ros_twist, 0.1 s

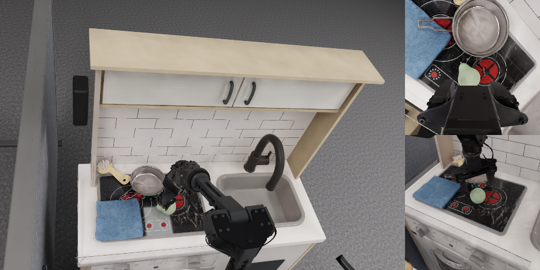R 302 24 75, 19 -1 -98, 69 -71 14, 56. Camera -208 243 886, 63 -30 -72, -18 -96 24

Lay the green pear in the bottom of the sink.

twist: {linear: {x: 0.017, y: 0.004, z: -0.109}, angular: {x: 0.01, y: -0.18, z: 0.00}}
gripper: {position: 0.056}
